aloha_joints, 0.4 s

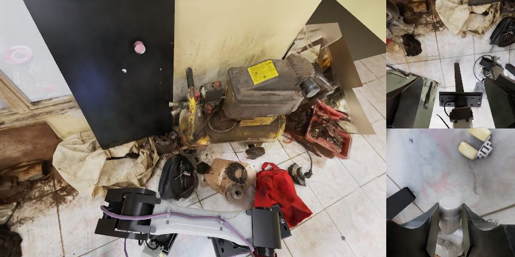R joints 69 183 75 0 -21 -75, 38 -50 85, -44 -13 -89, 55 74 -38, 29. L joints 11 86 111 -87 5 9, 281 277 768, 47 1 -88, 2 -100 0, 87. Camera 54 -5 1014, 42 -25 -87, -26 -95 14
[0.197, 1.509, 1.939, -1.515, 0.085, 0.154, 1.00, 1.196, 3.198, 1.312, 0.003, -0.370, -1.305, 0.34]

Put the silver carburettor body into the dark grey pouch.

[0.197, 1.509, 1.939, -1.515, 0.085, 0.154, 1.00, 0.704, 3.002, 1.266, -0.203, -0.259, -1.680, 0.00]
